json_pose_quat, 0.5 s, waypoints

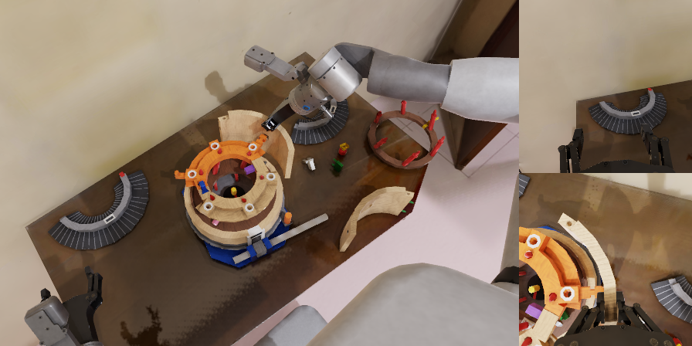R 510 -301 210, 47 16 -87, 28 -96 -2, 13. L 469 216 214, 96 -15 -25, -16 -99 -1, 72. Camera 130 48 901, 37 -31 -88, -65 -76 0
{"right": {"position": [0.510, -0.301, 0.210], "rotation": [0.048, -0.957, -0.135, -0.253], "gripper": 0.013}, "left": {"position": [0.469, 0.216, 0.214], "rotation": [0.043, 0.789, -0.066, 0.610], "gripper": 0.072}}

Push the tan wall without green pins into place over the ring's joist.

{"right": {"position": [0.508, -0.292, 0.212], "rotation": [0.050, -0.956, -0.137, -0.253], "gripper": 0.000}, "left": {"position": [0.469, 0.217, 0.214], "rotation": [0.043, 0.789, -0.066, 0.609]}}
